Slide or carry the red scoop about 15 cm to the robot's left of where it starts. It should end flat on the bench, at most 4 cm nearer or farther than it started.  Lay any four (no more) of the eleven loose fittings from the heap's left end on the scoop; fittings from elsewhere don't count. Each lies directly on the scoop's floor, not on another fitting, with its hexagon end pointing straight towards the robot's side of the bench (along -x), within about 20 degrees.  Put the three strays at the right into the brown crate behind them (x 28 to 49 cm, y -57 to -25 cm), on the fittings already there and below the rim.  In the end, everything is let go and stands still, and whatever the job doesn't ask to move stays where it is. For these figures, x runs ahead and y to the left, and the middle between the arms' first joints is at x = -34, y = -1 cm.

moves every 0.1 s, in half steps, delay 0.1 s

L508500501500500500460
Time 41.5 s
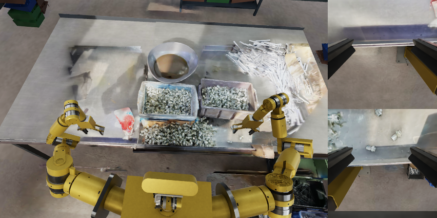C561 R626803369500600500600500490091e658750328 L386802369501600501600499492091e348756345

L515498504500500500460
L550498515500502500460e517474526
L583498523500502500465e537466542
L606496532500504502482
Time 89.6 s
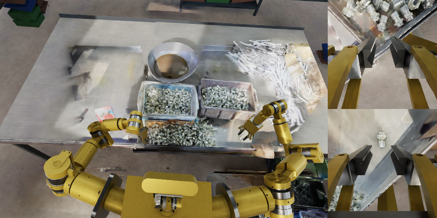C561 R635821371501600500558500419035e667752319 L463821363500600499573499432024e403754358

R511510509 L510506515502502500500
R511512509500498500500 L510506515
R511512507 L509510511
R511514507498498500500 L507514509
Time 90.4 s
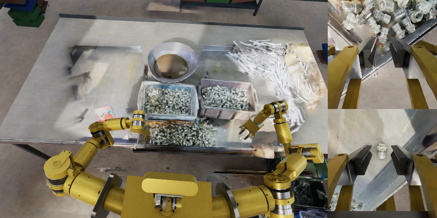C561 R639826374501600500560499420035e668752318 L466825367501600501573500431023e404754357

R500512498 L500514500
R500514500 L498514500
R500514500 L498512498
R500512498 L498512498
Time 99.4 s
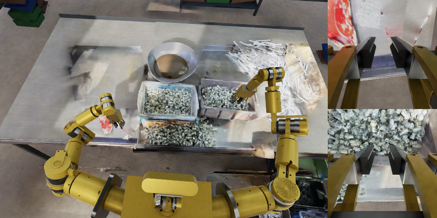C561 R620783416501598519600500492025e641723345 L424817386499600500597501477026e373752357

R525502433 L632498437500544498500
R523502451496502498500 L632498437500544500500
R515502472 L617498445500538500500
R507500487 L601498453500532500500
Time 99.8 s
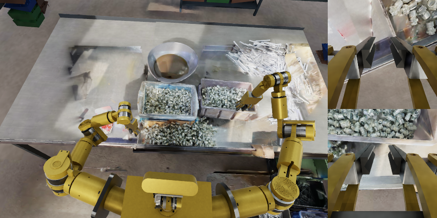C561 R624783403502599515600499492025e649726341 L450817373500600500586500448026e392752360

R504500496 L561504471500520500500
L532512484500510498500
L511518495
L502520500
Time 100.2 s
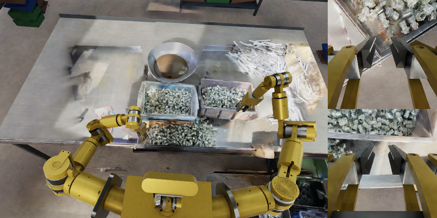C561 R625783402502599514600499492025e650727341 L461818368501600500579499438026e402752359

L498514500
L498504498
hold
hold
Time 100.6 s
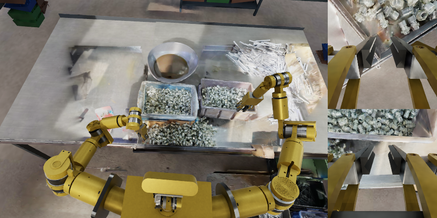C561 R625783402502599514600499492025e650727341 L462820368501600500578499438026e402753358

L505504508500498502500
L509506513500494502500
L511506513502492500500
L511508513502492500500
L511510511500492500500
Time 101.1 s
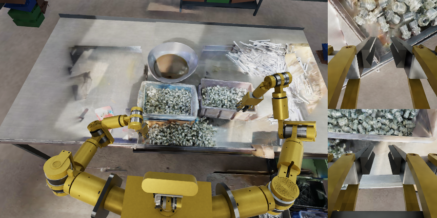C561 R625783402502599514600499492025e650727341 L463822370500600500581500441026e403753358

L511508511500492500500
L507512507
L502516504
L500516502
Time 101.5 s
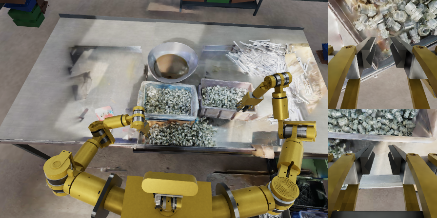C561 R625783402502599514600499492025e650727341 L465823372500600500583500445026e404753358

L500516500
L500514500
L500512500
L500508500
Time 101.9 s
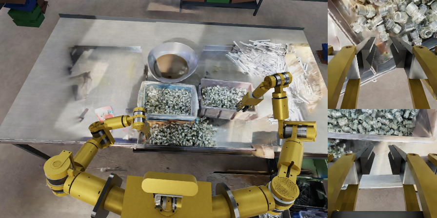C561 R625783402502599514600499492025e650727341 L466826373500600501583500445026e404754357

L498508500
L498508500
L500508498
L500508498
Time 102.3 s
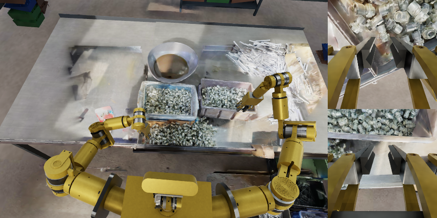C561 R625783402502599514600499492025e650727341 L466828373500600501583500445026e404755357

L500510500
L500512500
L498512500
L498506500
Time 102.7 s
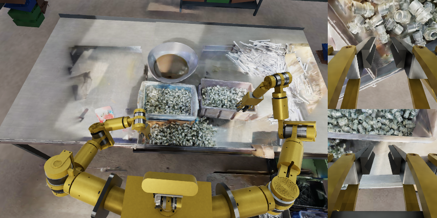C561 R625783402502599514600499492025e650727341 L466830372500600501583500445026e404756356

hold
hold
hold
L500500500500498500474
L500500500500498500474
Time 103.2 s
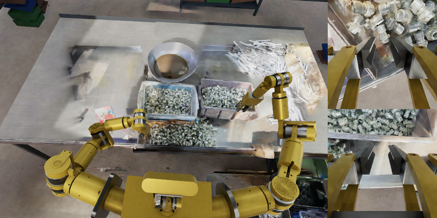C561 R625783402502599514600499492025e650727341 L465830373500600500583500445024e404756356

L500500500500500500480
L500500500500500500480
L500500500500500500480
L500488498
L500476500
L496448504
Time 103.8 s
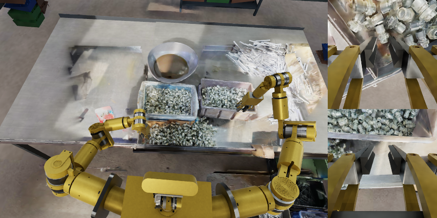C561 R625783402502599514600499492025e650727341 L465830372499600500584501445021e404755357

L493422509500498500490
L465436528500494500490
L437460545502492498490
L400484561502488500490
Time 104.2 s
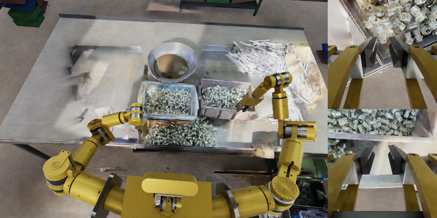C561 R625783402502599514600499492025e650727341 L460818375499600500585500447021e401750360

L381496572500486500490
L373500574500484500490
L371500575500484500490
L371500573500484500490
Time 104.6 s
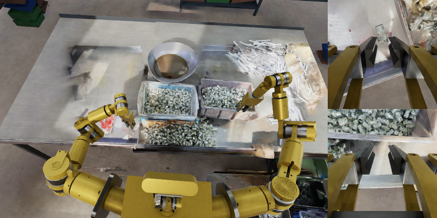C561 R625783402502599514600499492025e650727341 L437817389500600500589500454021e383749361

L369498575500482502490
L371498573500484502490
L375498572500484500490
L394512560500486500490
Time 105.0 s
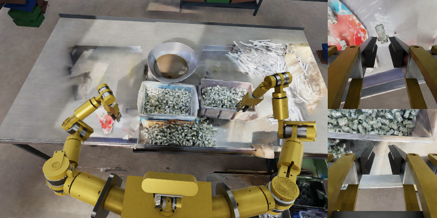C561 R625783402502599514600499492025e650727341 L411817404499600499593500463021e369746360

L415524548500488500490
L451542526500492500490
L477556511
L494546499
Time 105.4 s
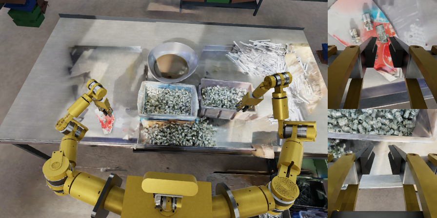C561 R625783402502599514600499492025e650727341 L397822413500600501595500470021e363745358

L496528496
L500510498
hold
hold
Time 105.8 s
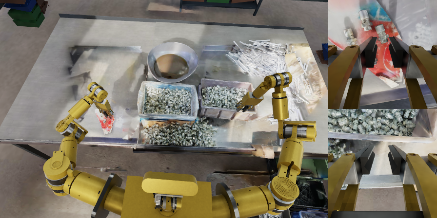C561 R625783402502599514600499492025e650727341 L397827413500600500595500470021e363747357

hold
L500502500500504500490
L500504500500508500490
L500504500500508500490
L500506500500506500490
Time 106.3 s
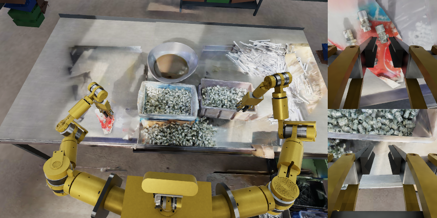C561 R625783402502599514600499492025e650727341 L397828413500600500594500467021e363747357

L498506500
L498506500500504500490
L500504500
L500504500
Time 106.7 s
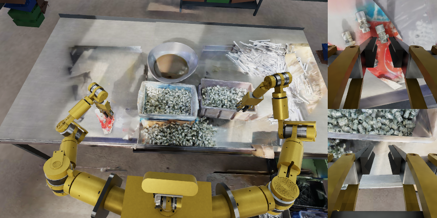C561 R625783402502599514600499492025e650727341 L397829413500600500593500464021e363747357

hold
hold
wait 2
L500500500500500500514
L500500500500500500509
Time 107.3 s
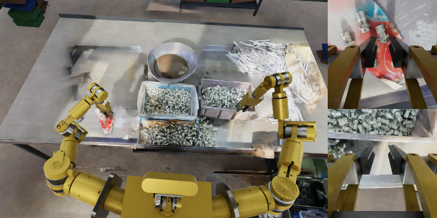C561 R625783402502599514600499492025e650727341 L397829413500600500593500464021e363748357

L500500500500500500508
hold
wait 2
L500490500
L500480500
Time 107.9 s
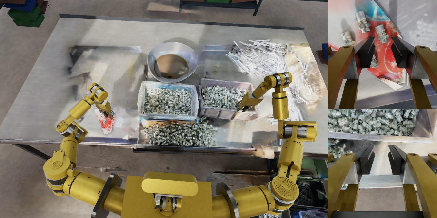C561 R625783402502599514600499492025e650727341 L397829413500600500593500464029e362747357

L498444496502496500500
L495412492504494498500
L481394474516480496500
L466388449526466495500
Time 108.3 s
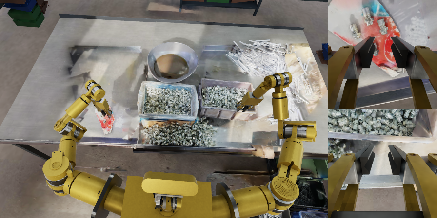C561 R625783402502599514600499492025e650727341 L395817410500600502595501469029e359744357

L460392448526468495500
L463400454522472496500
L479432476514486496500
L491462495506498499500
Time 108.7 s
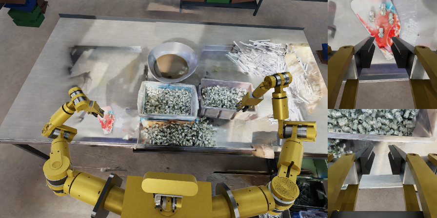C561 R625783402502599514600499492025e650727341 L389796400501598517600500491029e347743351

L500484500
L502494502
hold
hold
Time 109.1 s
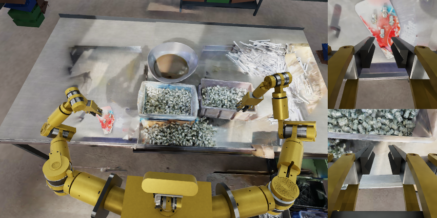C561 R625783402502599514600499492025e650727341 L388793400501598519600500492029e346742351

hold
hold
hold
hold
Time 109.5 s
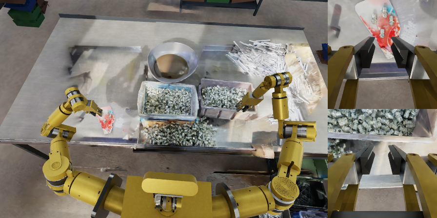C561 R625783402502599514600499492025e650727341 L388793400501598519600500492029e346742351

hold
hold
hold
hold
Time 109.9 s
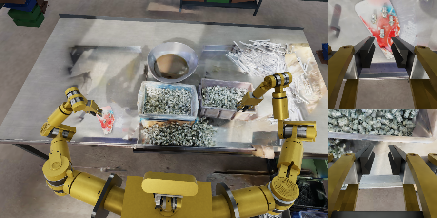C561 R625783402502599514600499492025e650727341 L388793400501598519600500492029e346742351

hold
hold
hold
hold
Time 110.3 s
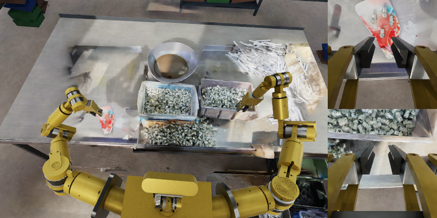C561 R625783402502599514600499492025e650727341 L388793400501598519600500492029e346742351

done
